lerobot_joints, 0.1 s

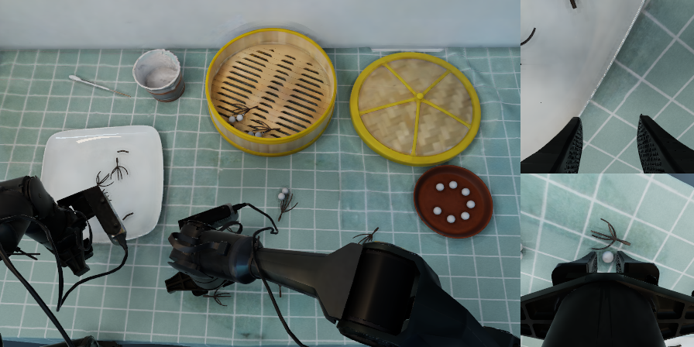R joints 70 127 -91 0 58 50, 142 107 19, -1 0 -100, -34 94 0, 23. L joints 13 81 -34 -4 48 71, 191 333 71, 0 1 -100, -83 -56 -1, 36. Camera -1 0 855, 38 3 -92, 1 -100 -3
{"right_j1.pos": 69.5, "right_j2.pos": 127.3, "right_j3.pos": -90.5, "right_j4.pos": -0.5, "right_j5.pos": 57.8, "right_j6.pos": 50.3, "right_grip.pos": 24, "left_j1.pos": 13.0, "left_j2.pos": 80.9, "left_j3.pos": -34.2, "left_j4.pos": -3.8, "left_j5.pos": 48.4, "left_j6.pos": 70.9, "left_grip.pos": 36}

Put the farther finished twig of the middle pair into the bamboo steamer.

{"right_j1.pos": 69.5, "right_j2.pos": 127.2, "right_j3.pos": -90.6, "right_j4.pos": -0.7, "right_j5.pos": 57.8, "right_j6.pos": 50.1, "right_grip.pos": 23, "left_j1.pos": 13.0, "left_j2.pos": 80.9, "left_j3.pos": -34.2, "left_j4.pos": -3.8, "left_j5.pos": 48.4, "left_j6.pos": 70.9, "left_grip.pos": 37}
